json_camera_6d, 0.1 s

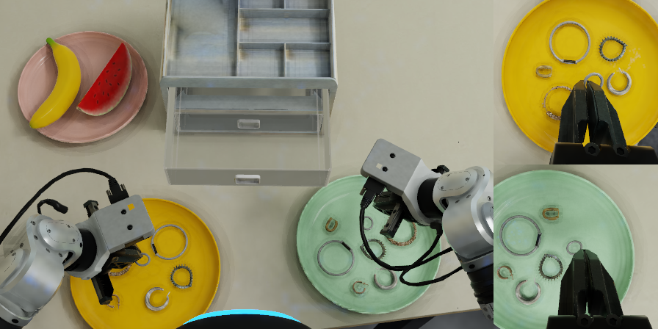R 176 53 858, -43 12 90, 51 -79 35, 0. L -143 115 831, 46 17 87, 42 83 -38, 3. Camera 874, 0 -41 -91
{"right": {"position": [0.176, 0.053, 0.858], "rotation": [-0.745, -0.606, -0.278, 0.511, -0.787, 0.347], "gripper": 0.000}, "left": {"position": [-0.143, 0.115, 0.831], "rotation": [0.783, -0.540, -0.308, 0.421, 0.825, -0.377], "gripper": 0.003}}

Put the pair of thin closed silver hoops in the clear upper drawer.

{"right": {"position": [0.178, 0.056, 0.864], "rotation": [-0.745, -0.606, -0.278, 0.510, -0.786, 0.348], "gripper": 0.014}, "left": {"position": [-0.143, 0.115, 0.831], "rotation": [0.784, -0.539, -0.310, 0.419, 0.826, -0.376], "gripper": 0.000}}
